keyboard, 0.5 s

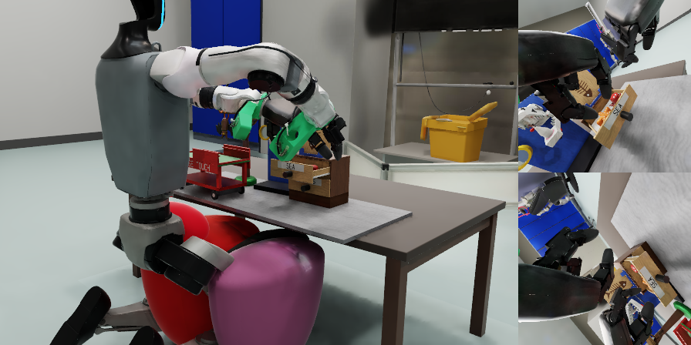R 165 186 1075, 64 74 18, -41 13 90, 30, tips 3 66 133, 1 105 126, -42 41 60. L 71 192 1199, 23 92 32, -78 -3 62, 30, tips 4 -66 130, 0 -105 126, -42 -40 59. Camera 352, 0 20 98, 100 0 0

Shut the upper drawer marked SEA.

R> a24 f13 w17 i7 q1 l4 x6 L> a36 r6 w22 k1 z9 thumb 0 1 0
